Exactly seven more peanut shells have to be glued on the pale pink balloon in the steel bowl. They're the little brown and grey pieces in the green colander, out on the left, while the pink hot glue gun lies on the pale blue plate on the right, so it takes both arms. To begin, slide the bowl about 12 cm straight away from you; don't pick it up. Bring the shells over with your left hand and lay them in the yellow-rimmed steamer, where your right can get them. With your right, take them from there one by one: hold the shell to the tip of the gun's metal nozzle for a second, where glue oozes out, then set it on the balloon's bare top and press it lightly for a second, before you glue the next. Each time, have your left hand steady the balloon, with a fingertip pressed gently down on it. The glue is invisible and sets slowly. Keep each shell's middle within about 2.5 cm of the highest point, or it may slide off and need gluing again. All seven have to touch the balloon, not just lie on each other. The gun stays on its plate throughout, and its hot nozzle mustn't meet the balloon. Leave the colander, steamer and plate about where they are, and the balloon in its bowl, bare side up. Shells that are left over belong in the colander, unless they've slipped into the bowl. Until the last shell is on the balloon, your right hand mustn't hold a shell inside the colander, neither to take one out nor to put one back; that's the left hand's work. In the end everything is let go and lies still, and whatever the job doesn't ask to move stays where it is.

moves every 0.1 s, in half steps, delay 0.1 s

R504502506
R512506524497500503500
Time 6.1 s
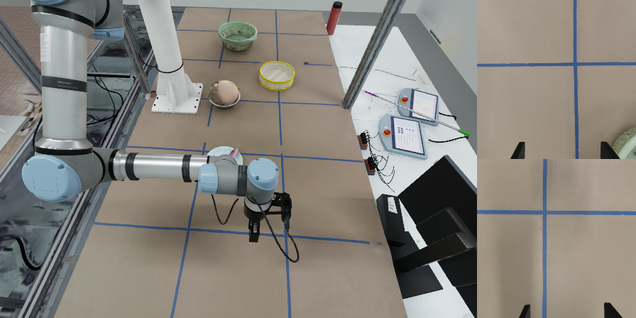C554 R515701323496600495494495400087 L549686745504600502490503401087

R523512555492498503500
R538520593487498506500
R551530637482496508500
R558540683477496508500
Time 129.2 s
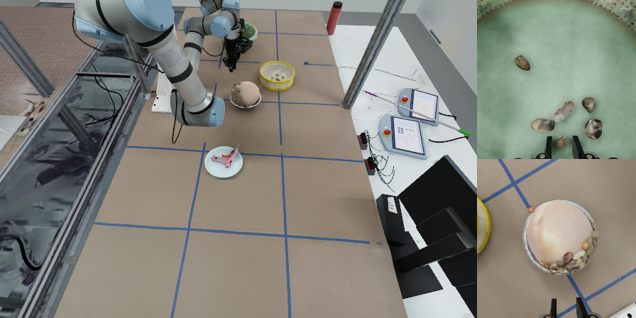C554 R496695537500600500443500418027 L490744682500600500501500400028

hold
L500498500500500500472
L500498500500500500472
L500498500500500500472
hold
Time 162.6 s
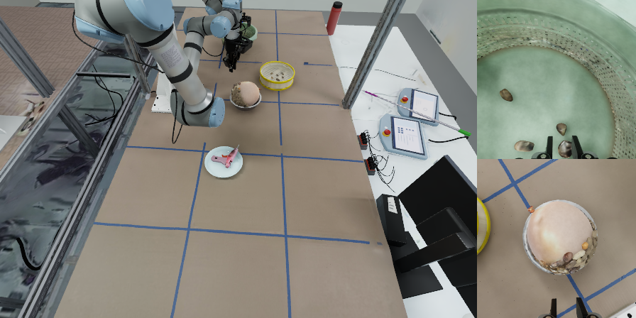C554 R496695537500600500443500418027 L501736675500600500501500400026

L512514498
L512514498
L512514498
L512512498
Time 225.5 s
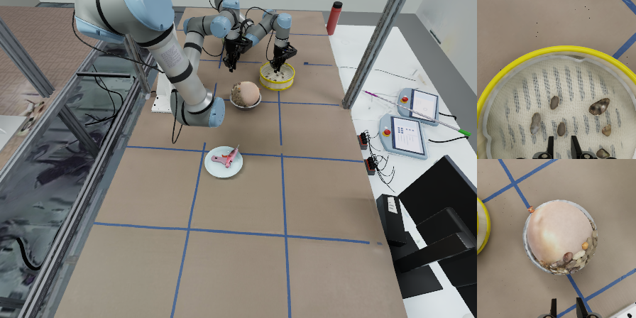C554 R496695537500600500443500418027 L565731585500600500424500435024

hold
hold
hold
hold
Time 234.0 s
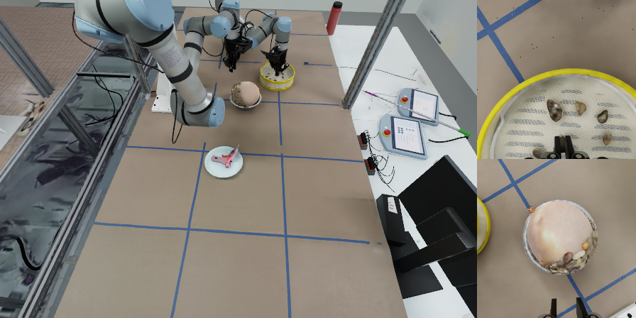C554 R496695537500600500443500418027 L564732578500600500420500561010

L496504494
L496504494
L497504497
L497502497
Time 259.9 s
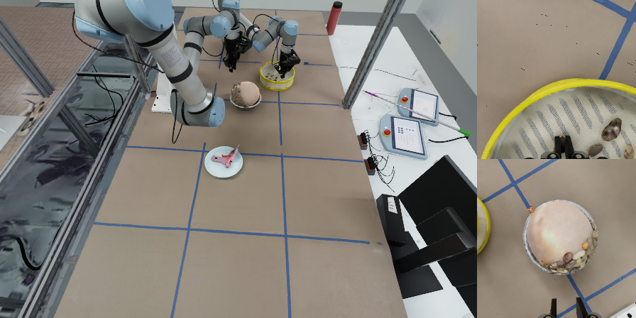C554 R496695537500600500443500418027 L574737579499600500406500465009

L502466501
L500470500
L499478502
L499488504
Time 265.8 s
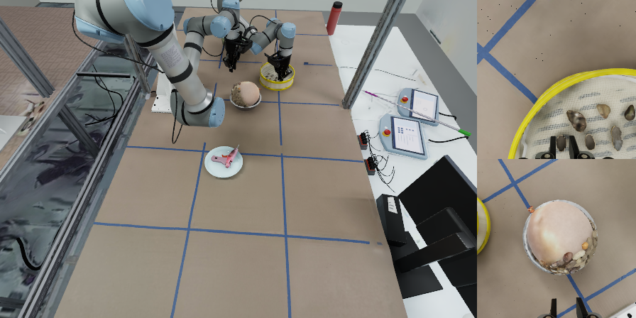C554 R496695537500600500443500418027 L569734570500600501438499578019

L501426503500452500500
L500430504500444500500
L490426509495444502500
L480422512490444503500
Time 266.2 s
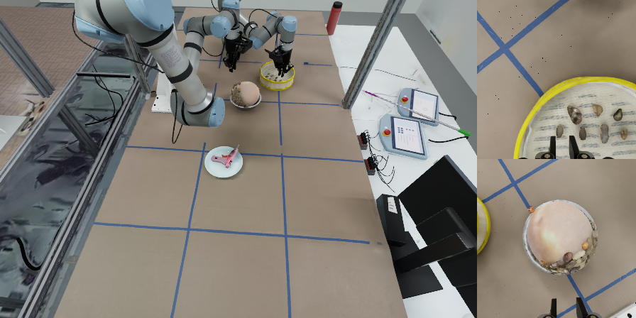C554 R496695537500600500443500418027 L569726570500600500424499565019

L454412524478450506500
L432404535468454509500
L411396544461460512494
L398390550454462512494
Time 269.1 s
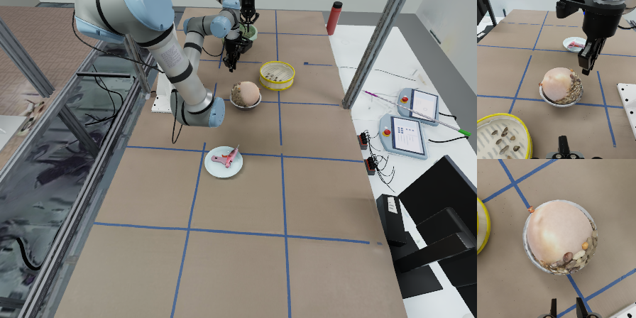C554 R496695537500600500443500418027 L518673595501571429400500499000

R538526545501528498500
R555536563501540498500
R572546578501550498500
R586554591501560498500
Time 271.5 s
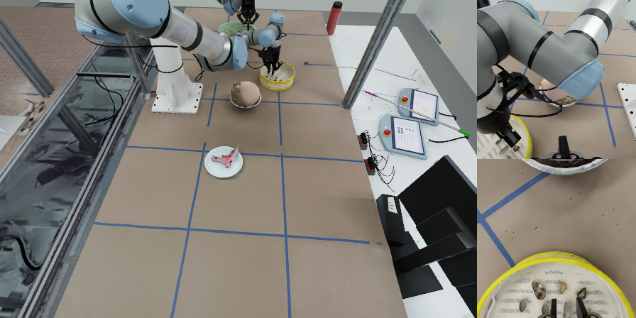C554 R555728575501600501422500562027 L518673595501571429400500499000

R506496502
R504496501
R504496501
R504496501
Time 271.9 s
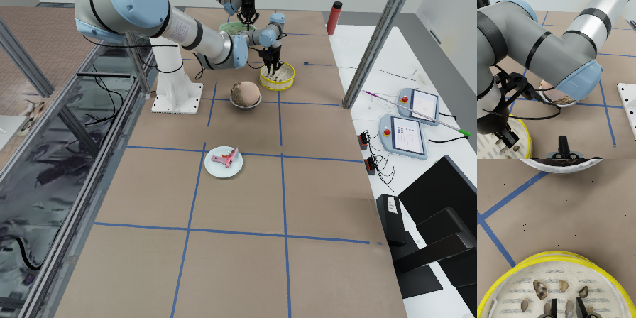C554 R555728576501600501423500564027 L518673595501571429400500499000

hold
hold
hold
hold
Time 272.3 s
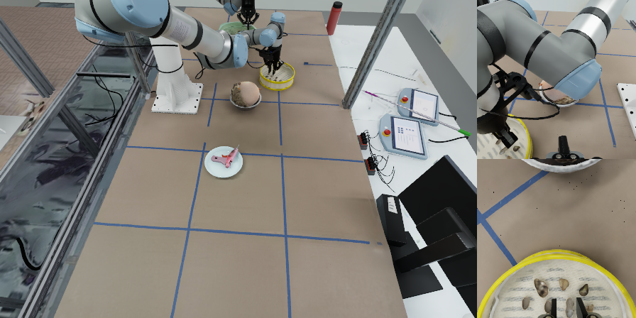C554 R556727576501600501423500564027 L518673595501571429400500499000

hold
R497510497
R497516497
R495522496
R496524494
R493526495500500500495
R491526494500500500495
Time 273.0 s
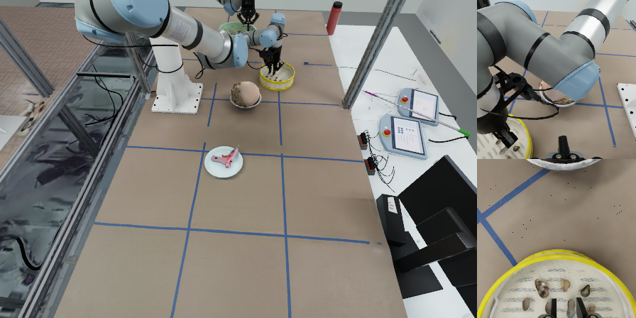C554 R556728575501600501423500563027 L518673595501571429400500499000

R491526494500500500495
R491526494
R492526493
R494522493
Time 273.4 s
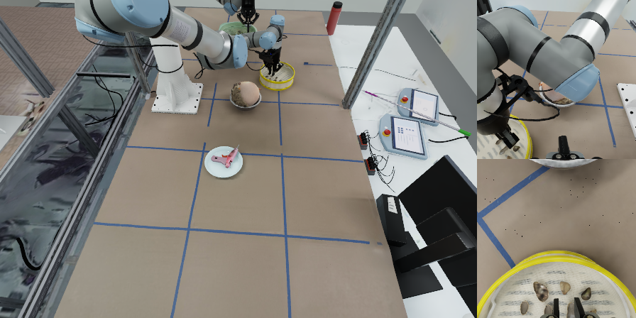C554 R556731575502600502423500563022 L518673595501571429400500499000

R493522495
R493522495
R494520498
R494518500
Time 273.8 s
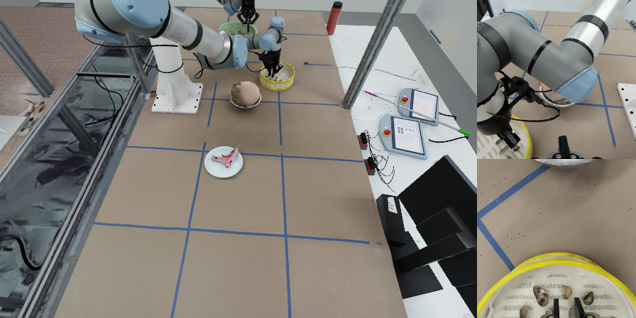C554 R555732575501600502423500563022 L518673595501571429400500499000

R496514500
R495512502
R495510502
R495510502
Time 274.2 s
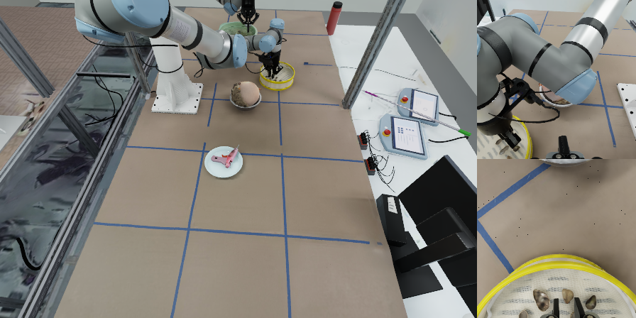C554 R555734574501600501423500563022 L518673595501571429400500499000

R495510502
R495510502
R495512502
R494510504
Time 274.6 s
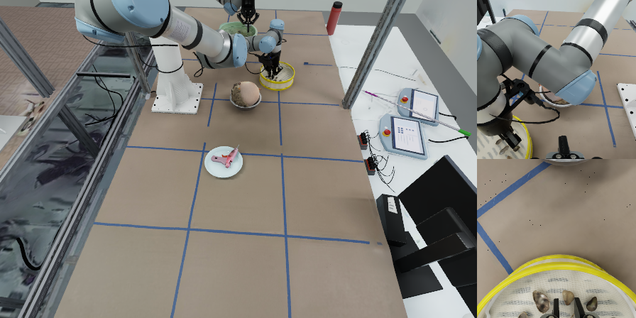C554 R555735574501600501423500563022 L518673595501571429400500499000

R494510504
R494510504
R495508502
R495508502
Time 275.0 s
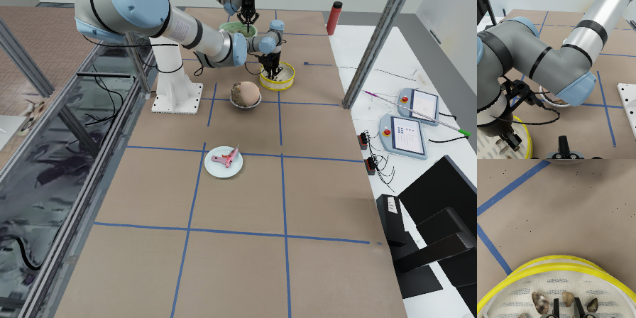C554 R555736574501600501423500563022 L518673595501571429400500499000

R495508502
R495508502
R495506502
R495504502
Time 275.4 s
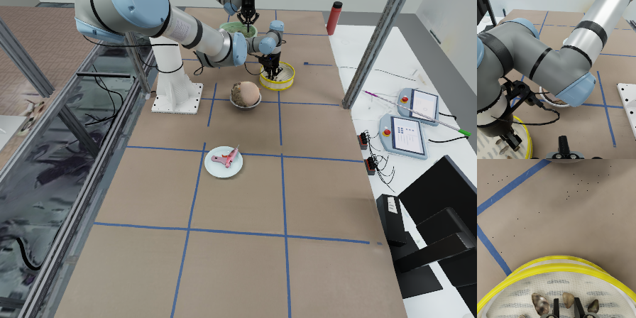C554 R555737574501600501423500563022 L518673595501571429400500499000

R495504502
R494502504
R495502502
R497502503
hold
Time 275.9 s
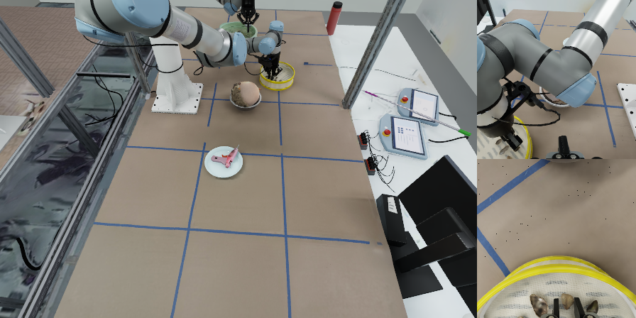C554 R555737574501600501423500563022 L518673595501571429400500499000

hold
hold
R500502500
hold
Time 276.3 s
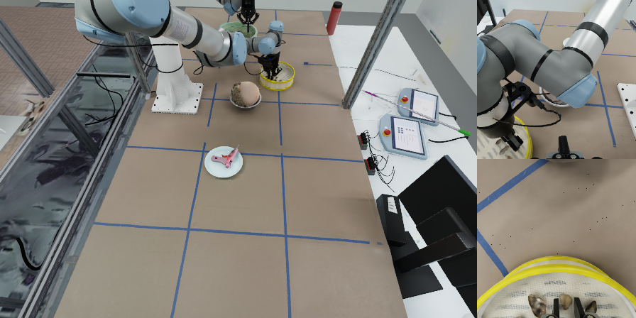C554 R555737575501600501423500563022 L518673595501571429400500499000

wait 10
R500502500
hold
hold
hold
hold
hold
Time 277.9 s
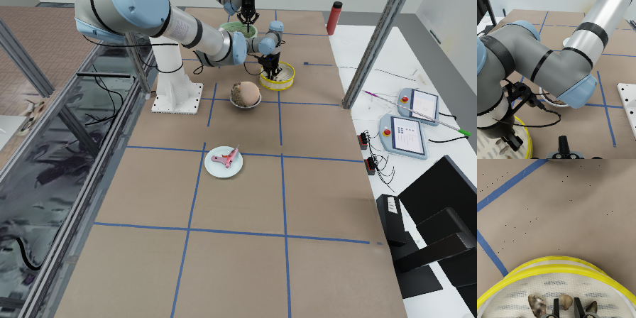C554 R555737575501600501423500563022 L518673595501571429400500499000

hold
R501498498
R501498498
R501500498
R501500498500500500477
R501500498500500500477
R501500498500500500477
hold
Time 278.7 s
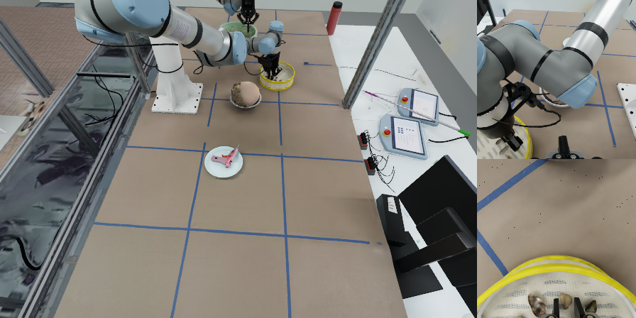C554 R555737575501600502423500563013 L518673595501571429400500499000

R500502496499500502486
R500502496499500502486
R501502498500500500486
hold
hold
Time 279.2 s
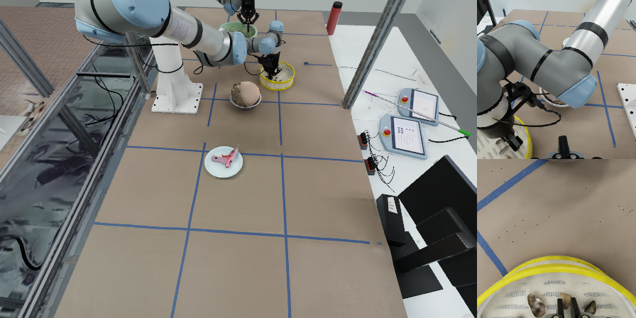C554 R555737575501600502423500563013 L518673595501571429400500499000

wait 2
R501474498
R501448498
R501408498
R503376499
R497358481500496500490
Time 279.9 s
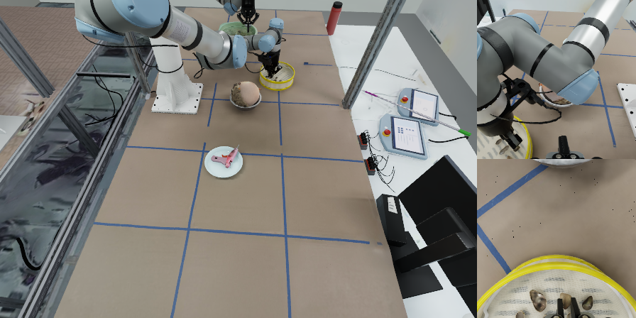C554 R555730575501600501423500563013 L518673595501571429400500499000

R490352466500492500490
R478362435499486502490
R469374410497480501490
R461386392497476501490
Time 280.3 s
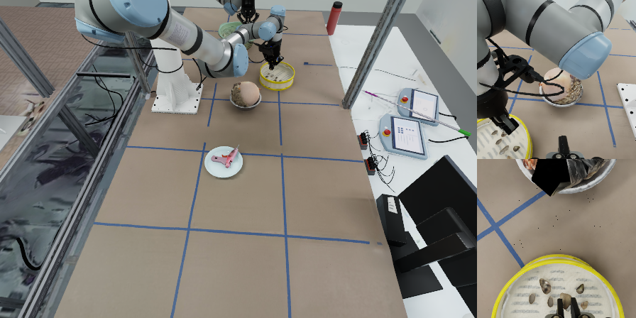C554 R553715571501600501421500561013 L518673595501571429400500499000

R458394380497472501490
R455398374498470499490
R454402372500470500490
R466424402500476500490
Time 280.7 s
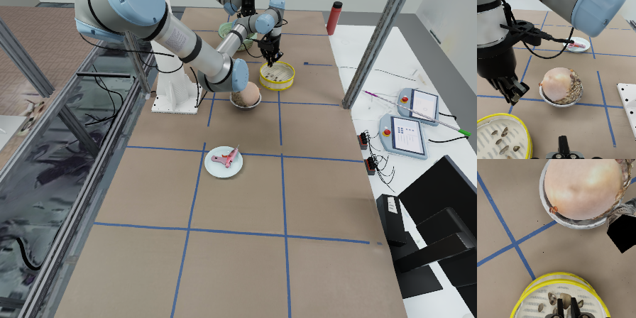C554 R549703558500600500414500552013 L518673595501571429400500499000

R476448432500484500490
R488470461500492500490
R495484481
R499492491
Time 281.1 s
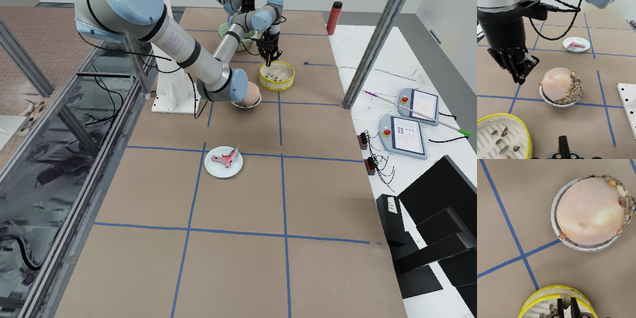C554 R545695548500600500411500545013 L518673595501571429400500499000

R500494496
hold
hold
hold
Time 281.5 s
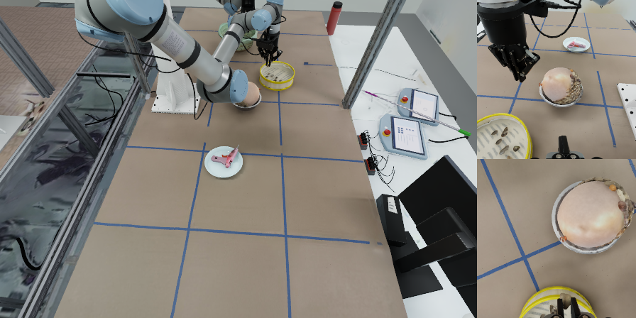C554 R545695547500600500410500545013 L518673595501571429400500499000

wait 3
R500508494
R497528469
R494558429
R486590378
R476616329
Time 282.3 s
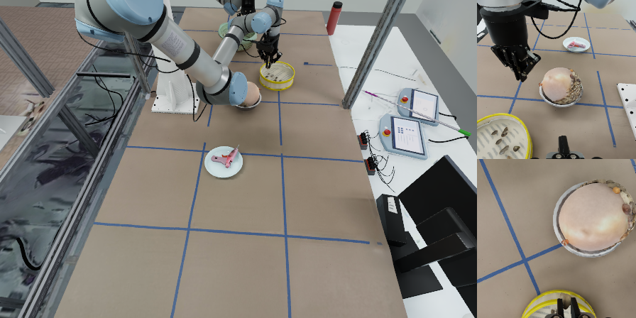C554 R545698544500600500411500545013 L518673595501571429400500499000

R460634282
R464606320
R450606291
R432600266
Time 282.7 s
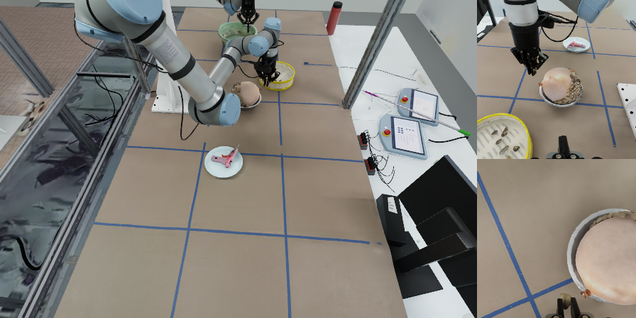C554 R541712522500600500411500545013 L518673595501571429400500499000

R442576311
R425572283
R408560267
R424544312
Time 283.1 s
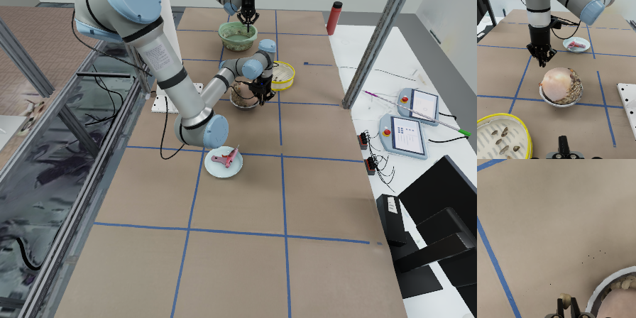C554 R533724493500600500411500545013 L518673595501571429400500499000

R409532298
R401518296
R391506293
R391496305
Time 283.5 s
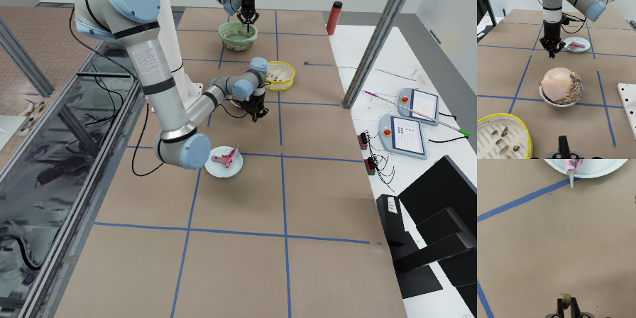C554 R522728468500600500411500545013 L518673595501571429400500499000

R402488336
R424486379
R449488423
R470490456
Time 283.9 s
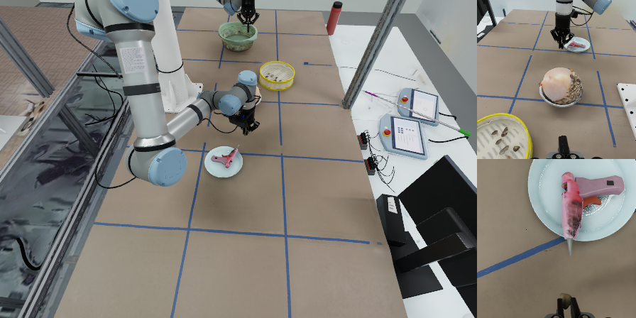C554 R511727449500600500411500545013 L518673595501571429400500499000

R485494479
R493496491
R497498497
hold
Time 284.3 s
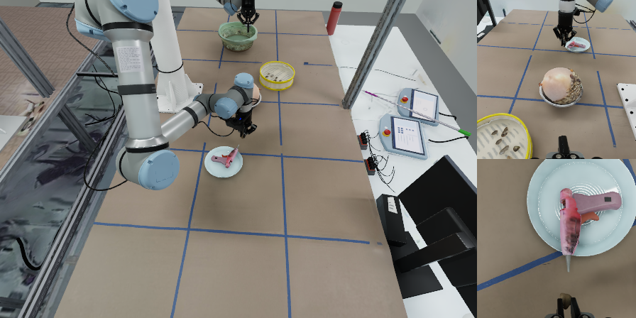C554 R509726447500600500411500545013 L518673595501571429400500499000

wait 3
L508516475
L519556409
L527610315
L522604326
L508638249
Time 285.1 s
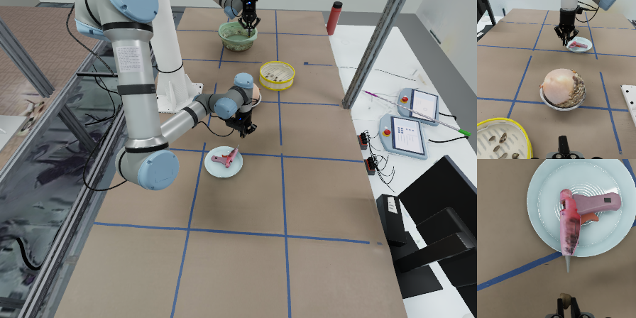C554 R509726447500600500411500545013 L520678586501571429400500499000

L497606303
L473624246
L471594303
L451598278
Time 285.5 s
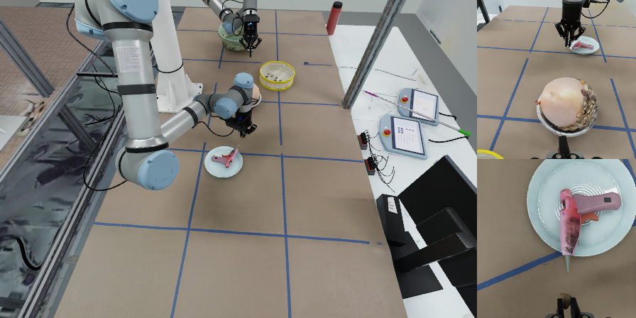C554 R509726447500600500411500545013 L520693559501571429400500499000

L447582304
L456560353
L468538401
L481522445
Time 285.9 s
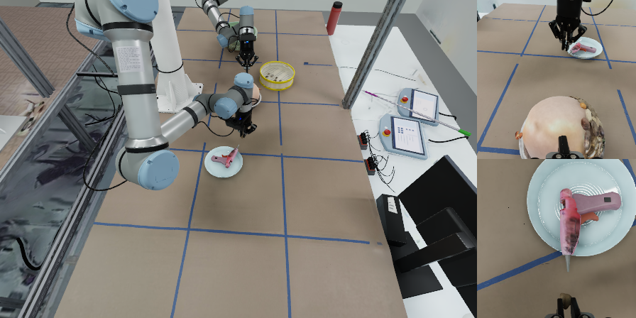C554 R509726447500600500411500545013 L515703536501571429400500499000

L490512472
L494506487
L496502494
L499502497
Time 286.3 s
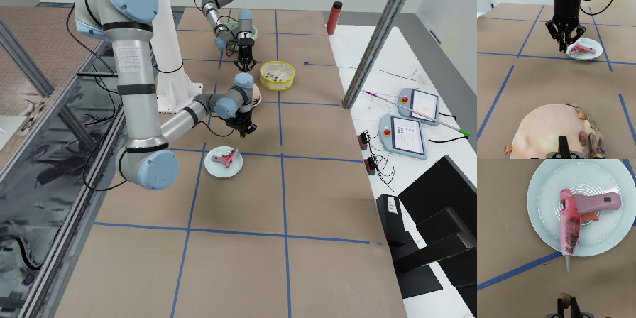C554 R509726447500600500411500545013 L513705531501571429400500499000

hold
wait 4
R495506496 L501504503
R492512493 L501510503
R490516487 L501514503
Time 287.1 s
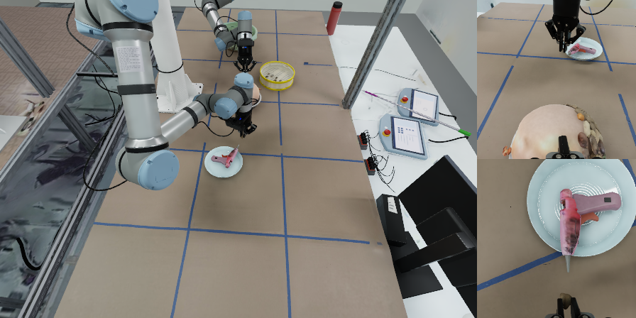C554 R509726447500600500411500545013 L513705531501571429400500499000

R486520486 L501516503
R486520486 L500518500
R486518488 L498518499
R487518488 L498516499
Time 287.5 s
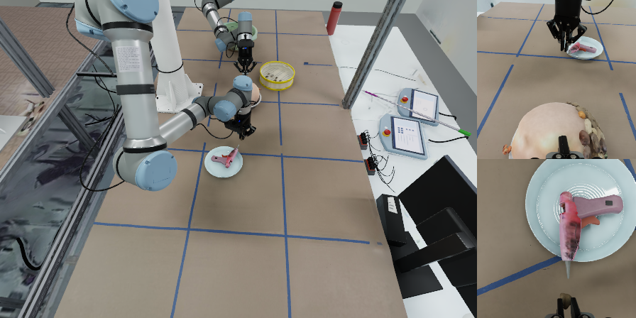C554 R508728445500600500411500545013 L513707531501571429400500499000

R488514491 L498512499
R490514492 L498510499
R490512492 L498508499
R492512493 L498506499
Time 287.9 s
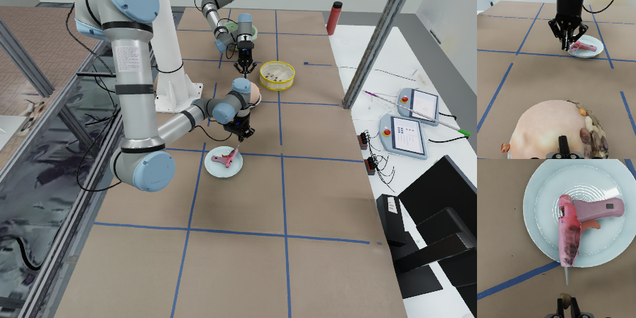C554 R507730444500600500411500545013 L513708531501571429400500499000

R491512494 L500506500
R491512494 L501506498
R493510495 L501506498
R493510495 L499504497
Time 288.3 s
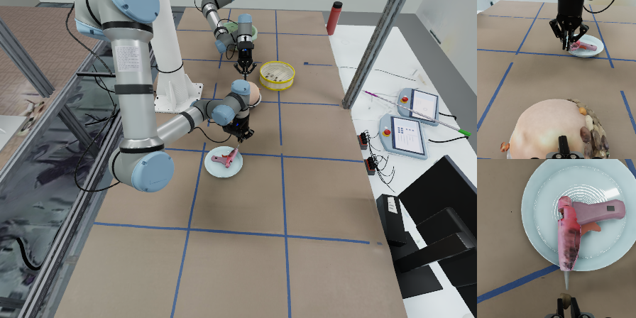C554 R506731443500600500411500545013 L513709531501571429400500499000

R493508495 L499504497
R495508496 L498504499
R494508498 L498506499
R496510499 L498506499
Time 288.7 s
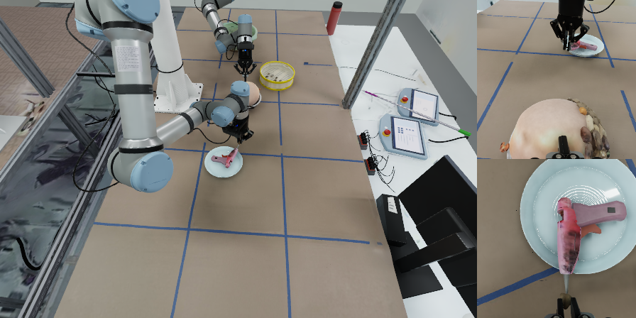C554 R506732442500600500411500545013 L513709531501571429400500499000

R496510499 L498506499
R496510499 L500506500
R496510499 L500506500
R496508499
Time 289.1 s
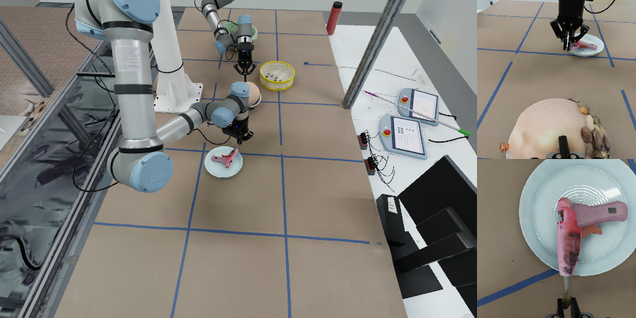C554 R505733442500600500411500545013 L513710531501571429400500499000

R497508501
R497510501
R497508501
R497506501
